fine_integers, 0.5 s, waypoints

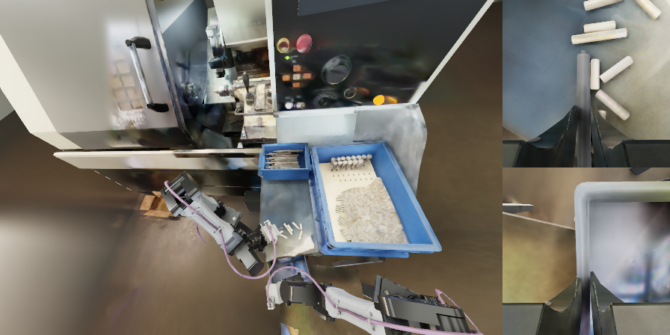R -130 -13 -57, -21 53 -82, 83 55 14, 7. L 10 119 21, 66 -45 -60, -60 -79 -7, 13. Camera -51 -5 805, 37 39 -84, 43 -88 -22
-13047,-1295,-5683,-11930,-23405,-5457,701,995,11889,2099,24686,-8781,12744,1288

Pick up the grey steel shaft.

-13077,-1287,-5729,-12036,-23432,-5483,0,-2693,8939,2034,24601,-8408,12033,0
